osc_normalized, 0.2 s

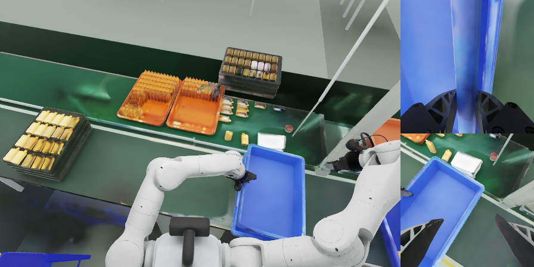R 364 -576 456, 40 15 -90, 34 -94 0, 82. L 382 -273 169, 7 -42 -90, 19 89 -41, 18. Camera -94 -21 1285, 57 0 -82, 3 -100 3

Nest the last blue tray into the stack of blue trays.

[0.000, 0.000, 0.000, 0.000, 0.000, 0.000, -0.99, -0.002, 0.008, -0.037, -0.022, -0.003, -0.001, 1.00]
